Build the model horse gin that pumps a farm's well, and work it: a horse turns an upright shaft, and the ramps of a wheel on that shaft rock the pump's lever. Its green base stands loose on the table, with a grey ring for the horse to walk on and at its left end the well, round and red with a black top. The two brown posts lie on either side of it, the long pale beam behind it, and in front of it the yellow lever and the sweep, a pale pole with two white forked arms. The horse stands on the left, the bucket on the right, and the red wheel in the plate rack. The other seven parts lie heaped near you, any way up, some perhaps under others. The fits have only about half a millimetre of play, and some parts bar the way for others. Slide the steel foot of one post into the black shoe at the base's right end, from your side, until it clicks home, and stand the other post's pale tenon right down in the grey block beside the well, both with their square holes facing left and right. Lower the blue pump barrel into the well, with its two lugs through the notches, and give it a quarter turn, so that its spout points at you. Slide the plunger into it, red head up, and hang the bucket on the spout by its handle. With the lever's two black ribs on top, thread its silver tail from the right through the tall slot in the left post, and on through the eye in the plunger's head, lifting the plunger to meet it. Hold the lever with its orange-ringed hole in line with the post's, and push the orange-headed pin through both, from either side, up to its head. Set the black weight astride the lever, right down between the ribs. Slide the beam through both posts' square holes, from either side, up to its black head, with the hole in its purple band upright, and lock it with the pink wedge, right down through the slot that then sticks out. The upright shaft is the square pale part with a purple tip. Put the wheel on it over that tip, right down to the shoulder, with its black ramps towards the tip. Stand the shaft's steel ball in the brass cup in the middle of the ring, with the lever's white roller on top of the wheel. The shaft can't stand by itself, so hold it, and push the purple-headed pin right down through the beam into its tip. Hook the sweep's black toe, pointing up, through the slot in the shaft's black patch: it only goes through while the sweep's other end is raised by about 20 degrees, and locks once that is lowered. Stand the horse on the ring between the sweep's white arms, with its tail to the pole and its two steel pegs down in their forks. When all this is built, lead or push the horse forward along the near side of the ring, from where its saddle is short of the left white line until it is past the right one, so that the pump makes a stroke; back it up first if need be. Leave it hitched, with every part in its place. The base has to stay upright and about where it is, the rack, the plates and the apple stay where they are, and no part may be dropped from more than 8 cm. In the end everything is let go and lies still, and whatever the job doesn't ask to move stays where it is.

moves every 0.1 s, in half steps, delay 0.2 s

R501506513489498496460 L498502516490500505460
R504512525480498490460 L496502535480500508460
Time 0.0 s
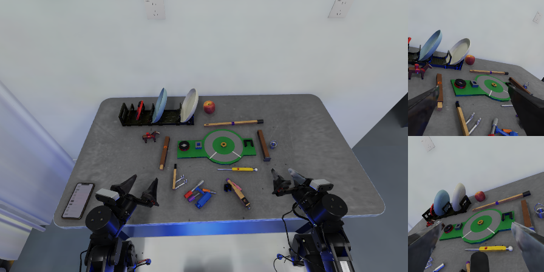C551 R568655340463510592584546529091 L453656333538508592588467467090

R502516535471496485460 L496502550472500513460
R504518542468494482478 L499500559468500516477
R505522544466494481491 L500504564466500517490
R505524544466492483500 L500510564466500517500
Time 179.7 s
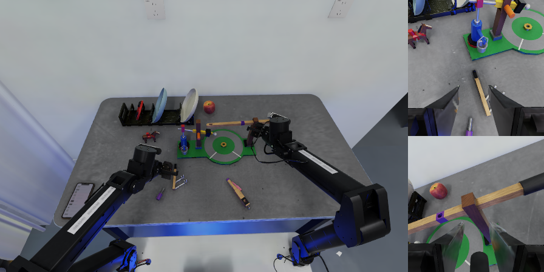C551 R559663394489550586596529495033 L463670354520572567596497473037

R475500499518478462500
R475502497518478462500
R475502497518478462500
R475504497518478462500
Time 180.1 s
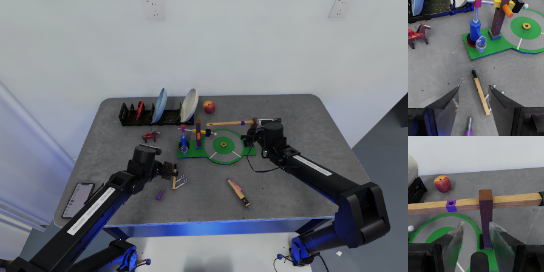C551 R554664393488544589599506511033 L463670354521572567596497473037

R473504498518480462500
R473504498518480462500
R474504497518480462500
R475504497518482462500
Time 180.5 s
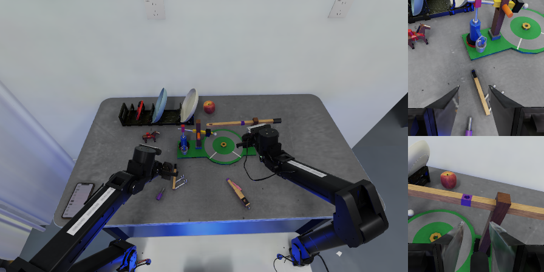C551 R550666392486537592595481523033 L463670354521572567596497473037

R475504497521482461500
R475502497521482461500
R474502497521482461500
R474500497520484463500
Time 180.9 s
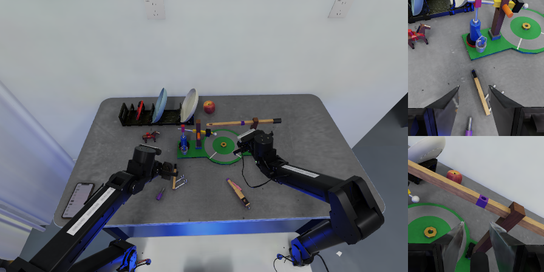C551 R546667392484531594585456529033 L463670354521572567596497473037

R474502495520486463500
R476500495521486461500
R476502495521486461500
R476500495521486461500
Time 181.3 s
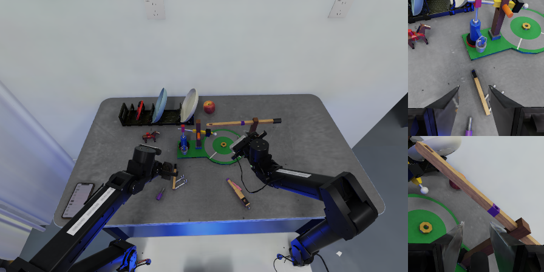C551 R541668390481524595568433530033 L463670354521572567596497473037

R475500493521488461500
R475498493523488462500
R475500493523488462500
R476498495523490462500
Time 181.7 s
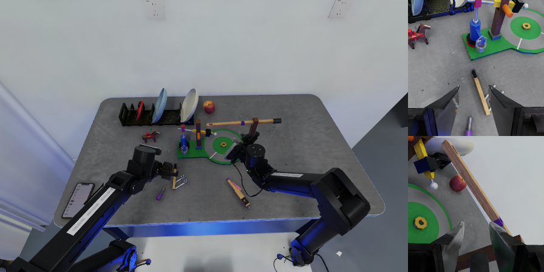C551 R537668389479516596547415525033 L463670354521572567596497473037

R477496494523492460500
R477496494523492460500
R477496494523492460500
R475494493523492462500
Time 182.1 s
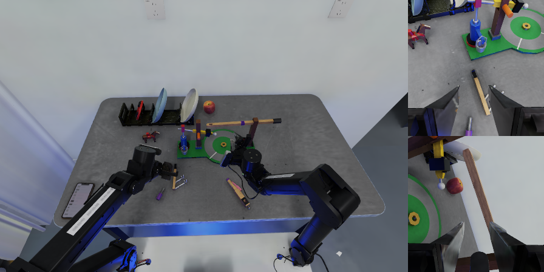C551 R533668388477509597523404514033 L463670354521572567596497473037

R474492495523494462500
R480494508517496472500
R485496518508498484500
R490498522505498493500
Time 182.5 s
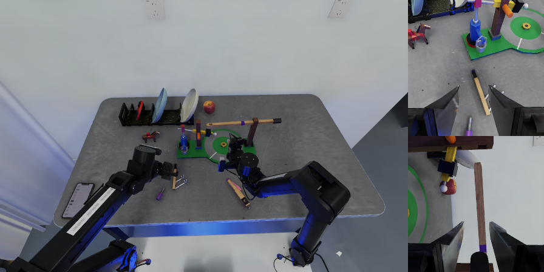C551 R528667388474502597500400502033 L463670354521572567596497473037

R492502521
R492504516501498496500
R490500515
R492504516501498496500
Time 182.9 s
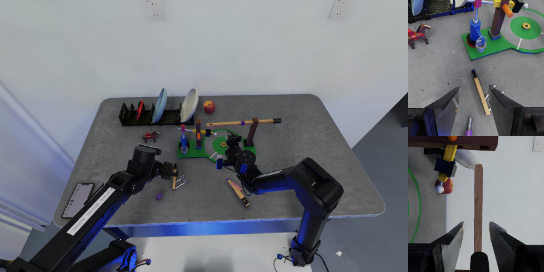C551 R527666392475500597497400500033 L463670354521572567596497473037

R492504516
R495504509
R496504505
R497506501
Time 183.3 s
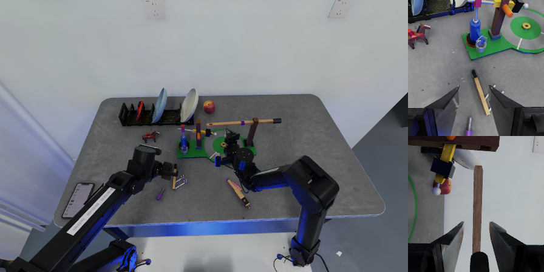C551 R526666394475500597496400499033 L463670354521572567596497473037

R497506501
R497506501
R497506501
R497504501
hold
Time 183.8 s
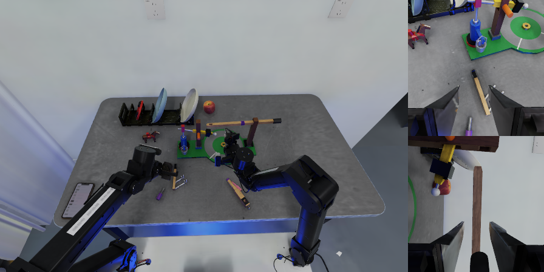C551 R526666394474500597496400499033 L463670354521572567596497473037

hold
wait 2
R495498519
R489498534
R491498529
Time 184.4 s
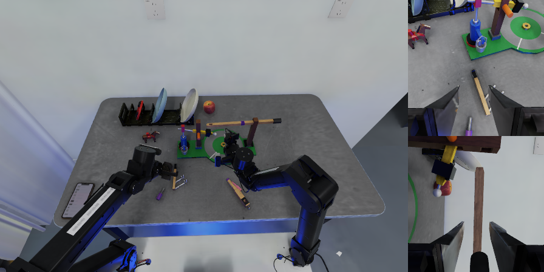C551 R525666395474500597496400499033 L463670354521572567596497473037

R494502523
R494500523
R494500521
R494500517
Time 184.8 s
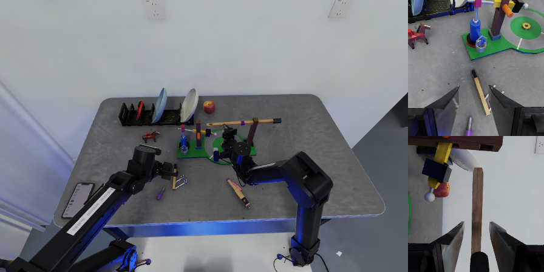C551 R524666401474500597496400499033 L463670354521572567596497473037

R496500511
R496502511
R495502513
R496502516
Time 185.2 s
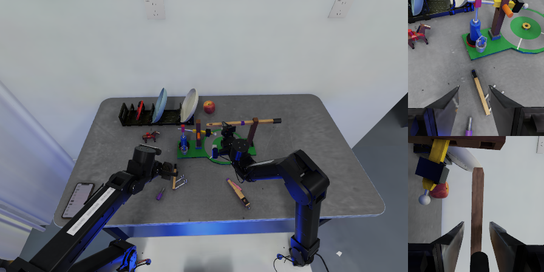C551 R523666404474500597496400499033 L463670354521572567596497473037

R498500512
R498500506
hold
hold
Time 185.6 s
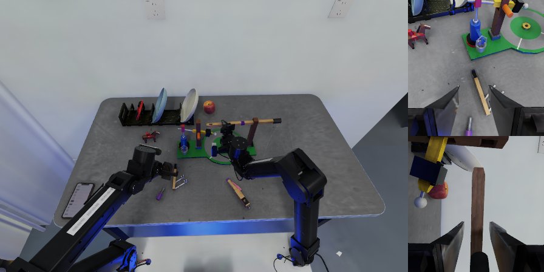C551 R523666406474500597496400499033 L463670354521572567596497473037

hold
R498502499500498500468
R500502500500498500468
R500500500500500500482
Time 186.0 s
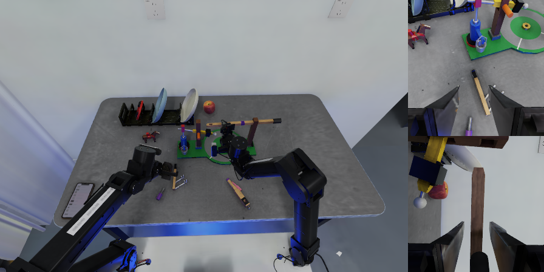C551 R522666406474500596495400499019 L463670354521572567596497473037

R502500501500500500487
R502500501500500500487
R500500500500500500487
R492498499501502503490
R485496501
R483492500500502504490
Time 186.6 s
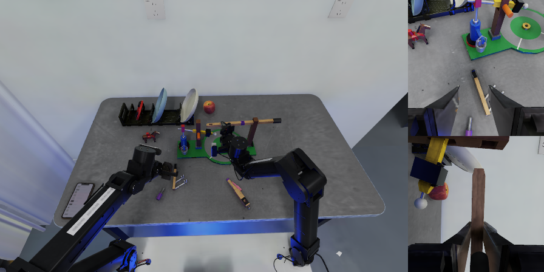C551 R522666406473500596495400499014 L463670354521572567596497473037

R483492500500500506490
R485492501500502506490
R483494500
R484494498500502504490
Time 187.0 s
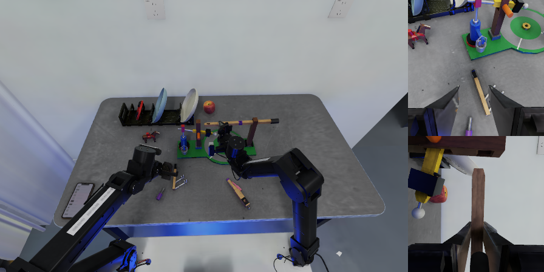C551 R519666406474500597498400499014 L463670354521572567596497473037

R490496498
R496496500
hold
hold
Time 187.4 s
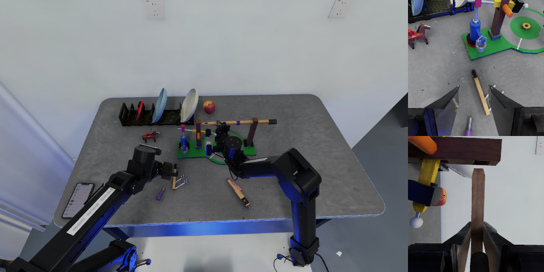C551 R517665406475499597499400499014 L463670354521572567596497473037

hold
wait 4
R494500498
R488498498
R486498497
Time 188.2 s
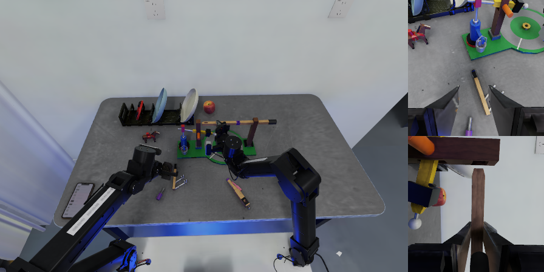C551 R517665406475499597500400499014 L463670354521572567596497473037

R488500498
R489500500
R489500500
R489500500
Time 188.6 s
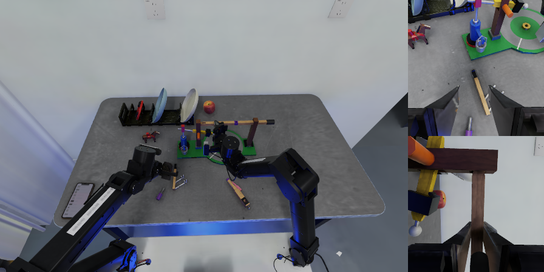C551 R514665406475499597500400499014 L463670354521572567596497473037

R490500498
R492500499
R496500499
hold
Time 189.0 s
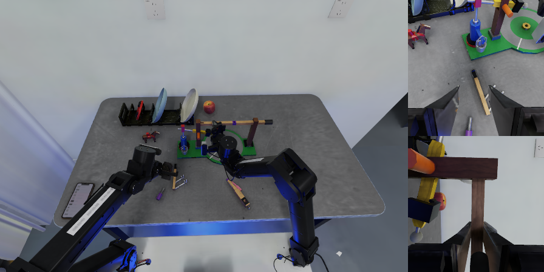C551 R512665406475499597500400499014 L463670354521572567596497473037

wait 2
R489500500
R479500499
R482500498
R482500498
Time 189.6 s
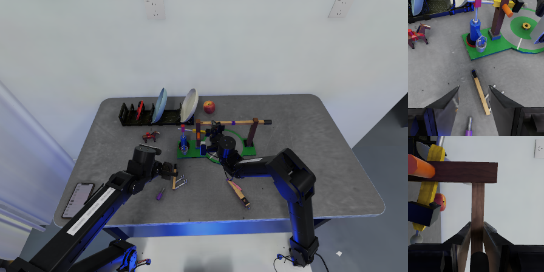C551 R510665406475499597500400499014 L463670354521572567596497473037

R485500501
R481500499
R487500500
R489500500
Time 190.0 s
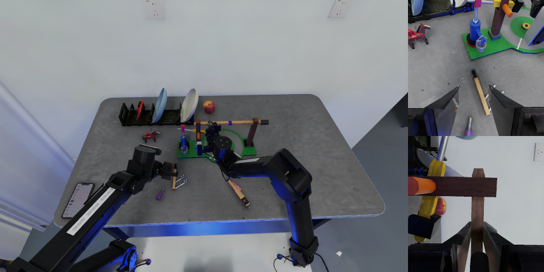C551 R507665406475499597500400499014 L463670354521572567596497473037

R487500500
R484500498
R484500498
R492500499
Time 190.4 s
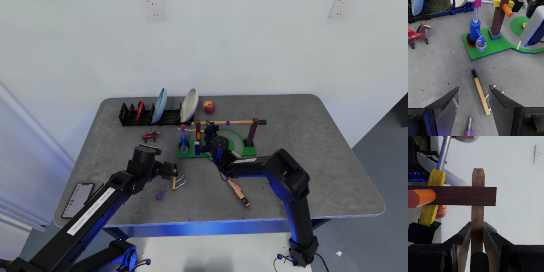C551 R505665405475499597500400499014 L463670354521572567596497473037

hold
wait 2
R498500499501498498518
R498500499501498498518
R498500499500498500514
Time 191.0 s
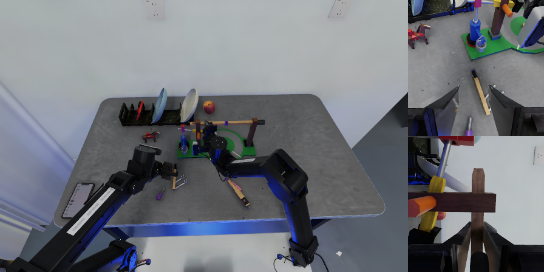C551 R504665405475499597500400499017 L463670354521572567596497473037

hold
hold
hold
hold
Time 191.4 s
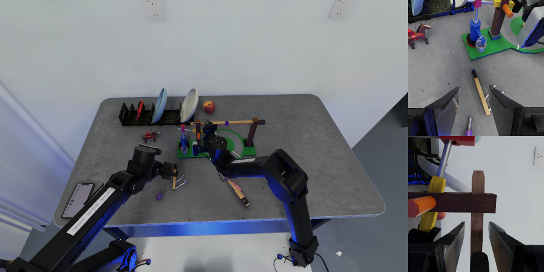C551 R504665405475499597500400499030 L463670354521572567596497473037

R508500473
R517502449
R524502434495504509500
R532504435487508517500
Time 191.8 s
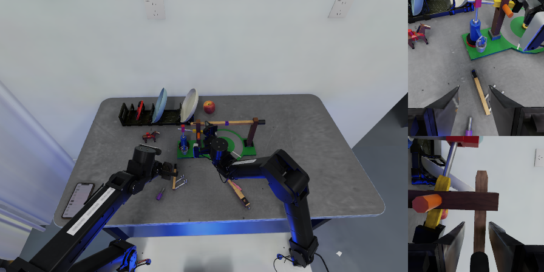C551 R505666401473500596499400500030 L463670354521572567596497473037

R527502457488508515500
R527512461480510518500
R534524453473512522500
R540528444469514527500
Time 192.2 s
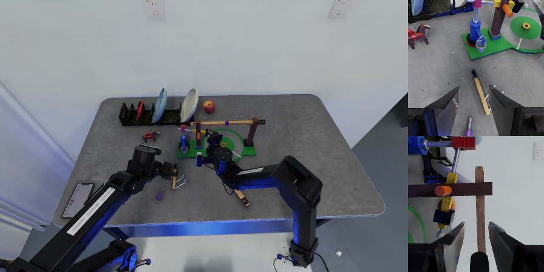C551 R509667390477506597508401508030 L463670354521572567596497473037

R540528444469514527500
R540530444467514526500
R540530442466514528500
R543530441466514528500
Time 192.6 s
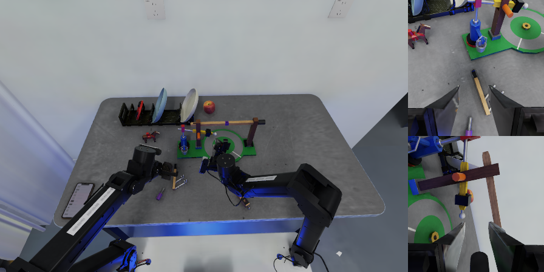C551 R516671379481521596525407525030 L463670354521572567596497473037

R543530441469514527500
R540530442469514527500
R539530442469514527500
R539528440469514527500
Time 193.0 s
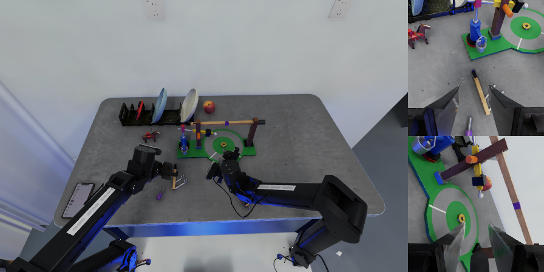C551 R523676368483537591543419540030 L463670354521572567596497473037

R537528439467514526500
R537528439467514526500
R538530437467514526500
R540530438467512526500
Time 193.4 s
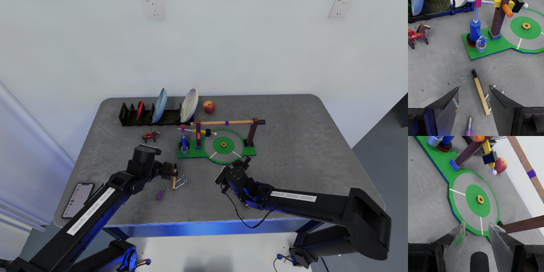C551 R530681356483551584559437550030 L463670354521572567596497473037

R540528438469512527500
R537528439469514527500
R537526439467514526500
R536526437467512526500
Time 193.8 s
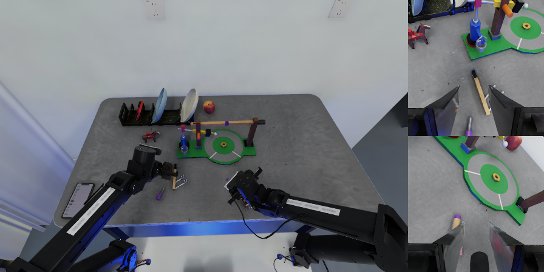C551 R537686345479563574572459556030 L463670354521572567596497473037

R538526437469512527500
R525518460479508516500
R523516468483508513500
R523514468482508515500
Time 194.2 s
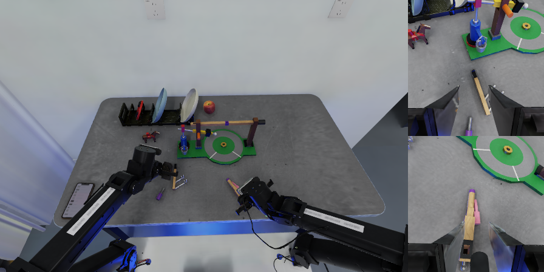C551 R542690334472572564580481557030 L463670354521572567596497473037

R524516464480508514500
R515510476486506508500
R507516492492504504500
R501520503497502503500
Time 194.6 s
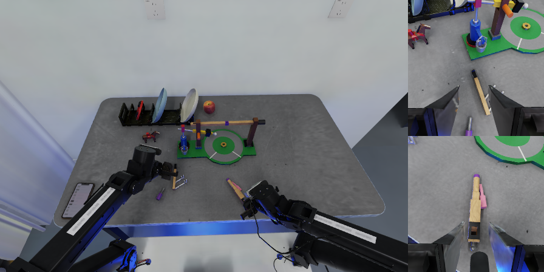C551 R545692328468576557584494555030 L463670354521572567596497473037

R497518508
R495510509500502504500
R497508509
R497508508499500504500
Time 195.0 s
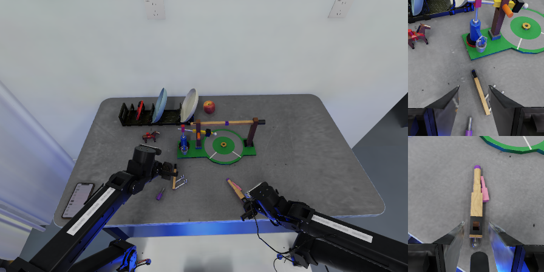C551 R545696329468577555584496554030 L463670354521572567596497473037

R497510508
R498508506501500503500
R499502504
R500496504
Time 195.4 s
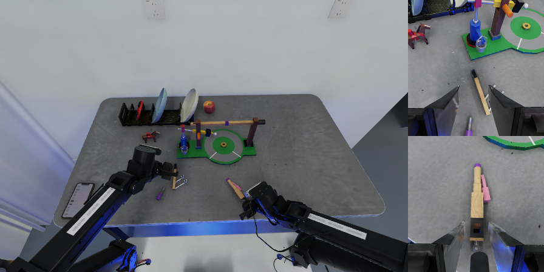C551 R544699329467577554585499553030 L463670354521572567596497473037

R500496504
R501496503
R501496503
hold
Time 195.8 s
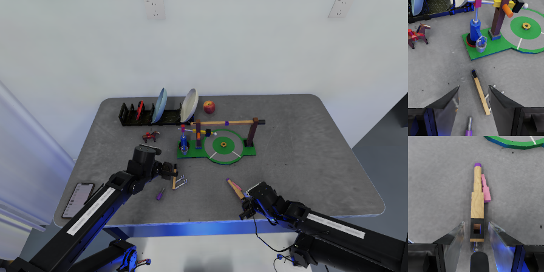C551 R544699330467577555585499553030 L463670354521572567596497473037

hold
hold
R496512511491500495505
R490524520483502489505
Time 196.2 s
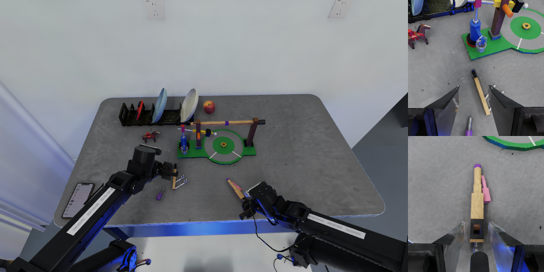C551 R544699330467577555585499553030 L463670354521572567596497473037

R486516514488500493500
R487512512491498497500
R488516515489498496500
R486516514489498496500
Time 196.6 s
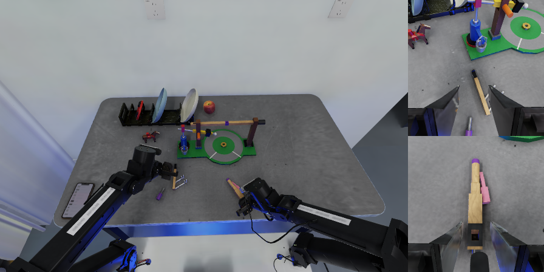C551 R543703333472583548585498552035 L463670354521572567596497473037

R488512510491500497500
R492506505494500498500
R494506504
R494510504
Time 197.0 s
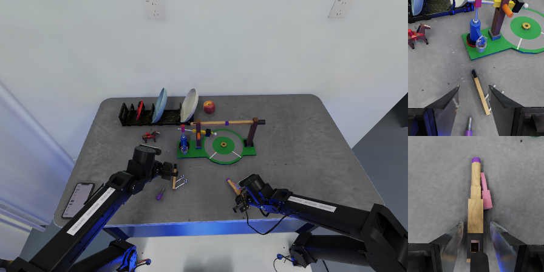C551 R542705335475586544585498552035 L463670354521572567596497473037

R493514506
R493514506
R494512504
R496506500
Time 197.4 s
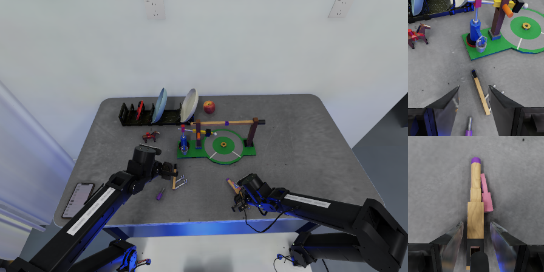C551 R541707336475587543585498552035 L463670354521572567596497473037

hold
hold
hold
R499502497497498501465
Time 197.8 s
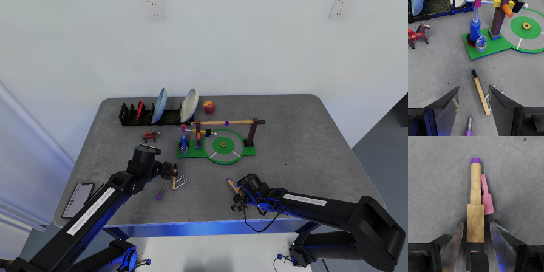C551 R541708337475587544585498552035 L463670354521572567596497473037

R498502499498498499465
R500500500498500499480
R501500498498500499482
R501500498498500499482
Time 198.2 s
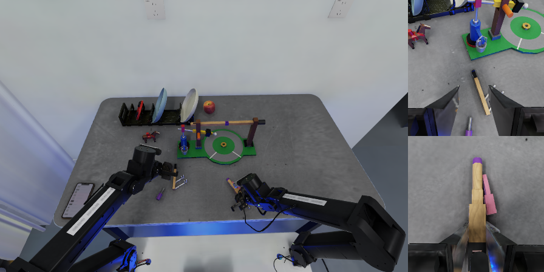C551 R540708337475587543585499553020 L463670354521572567596497473037

R501502498498500499482
R503480499
R502460501
R482464498
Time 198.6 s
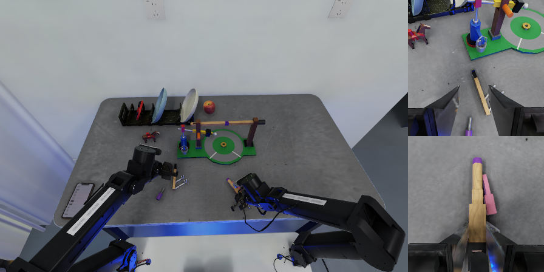C551 R541707336475587542585499553020 L463670354521572567596497473037

R469482493
R467492490502502501490
R475492497
R485500501
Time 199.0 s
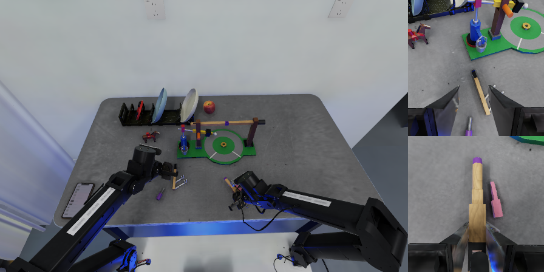C551 R536703335474587541584499554020 L463670354521572567596497473037

R488508504
R490510505
R490510505503502503490
R490510503
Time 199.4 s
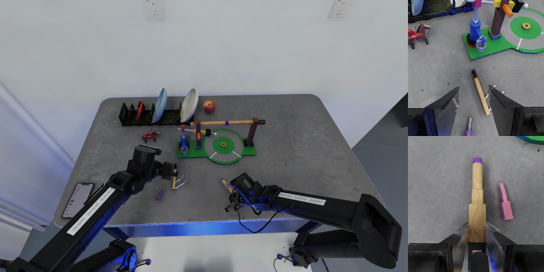C551 R534704334475587541584499554020 L463670354521572567596497473037

R490510503
R490508503
R493502506
R496498505
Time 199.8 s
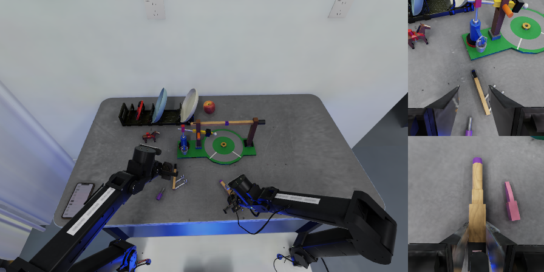C551 R532707334474587541584500554020 L463670354521572567596497473037

R498496506
R498496506
R498496506
R498496506
R499498504
hold
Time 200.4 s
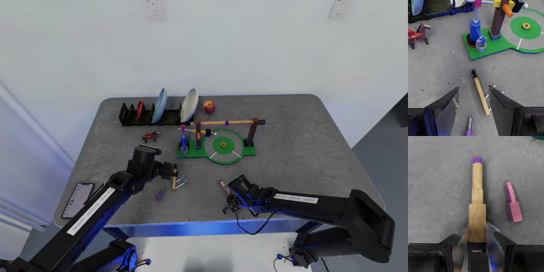C551 R532707334474587542585500553020 L463670354521572567596497473037

hold
hold
hold
R500506500
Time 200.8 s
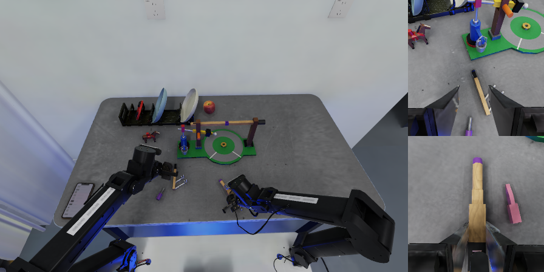C551 R532706335474586543585500553020 L463670354521572567596497473037

R500512500
R500512500
R500506500
hold
hold
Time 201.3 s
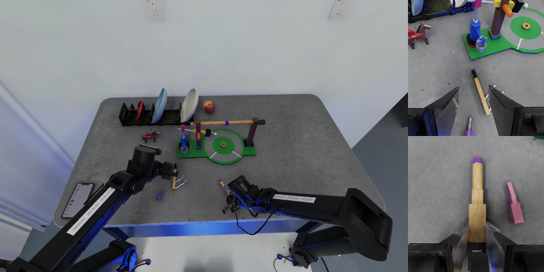C551 R532708335474586543585500553020 L463670354521572567596497473037

hold
R503502499501500498514
R501502498501500498512
R501502498500500500509
hold
